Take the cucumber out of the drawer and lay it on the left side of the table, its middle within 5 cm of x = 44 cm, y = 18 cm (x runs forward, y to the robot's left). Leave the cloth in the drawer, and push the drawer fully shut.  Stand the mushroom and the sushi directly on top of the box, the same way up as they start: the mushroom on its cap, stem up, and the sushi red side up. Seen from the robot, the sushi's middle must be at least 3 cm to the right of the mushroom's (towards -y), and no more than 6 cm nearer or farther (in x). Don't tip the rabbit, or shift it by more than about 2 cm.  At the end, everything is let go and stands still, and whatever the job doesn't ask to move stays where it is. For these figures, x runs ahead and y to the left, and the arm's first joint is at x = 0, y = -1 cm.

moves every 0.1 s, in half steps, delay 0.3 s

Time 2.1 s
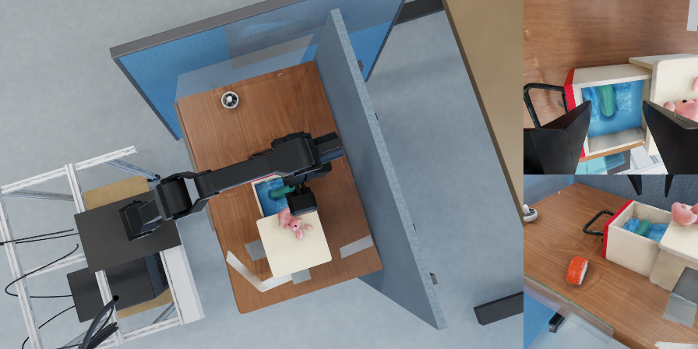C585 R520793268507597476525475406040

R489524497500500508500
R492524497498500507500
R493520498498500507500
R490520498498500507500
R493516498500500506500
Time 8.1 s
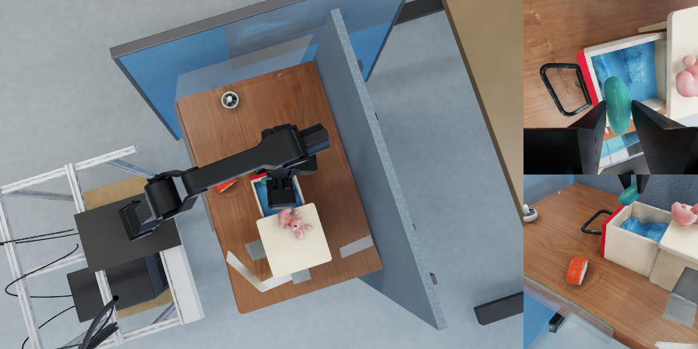C585 R510789272501598479509479403021

R508508523506500500500
R519532581518500505500
R524562651532500514500
R514586701540500520500
R497594709542500524500
R479586679536502524500
R478556617522502518500
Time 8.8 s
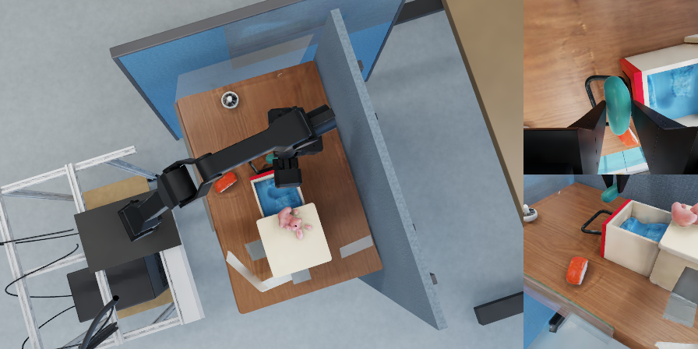C585 R514798291496600493510494401021

R489524546508502509500
R500504508
hold
hold
hold
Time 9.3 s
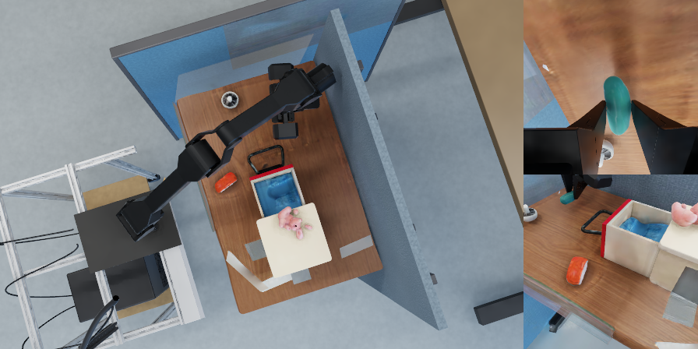C585 R511813322482597514508515402021

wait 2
R500504500
R501508501
R500510500
R500510500
R499510499
R499510499
R500508500
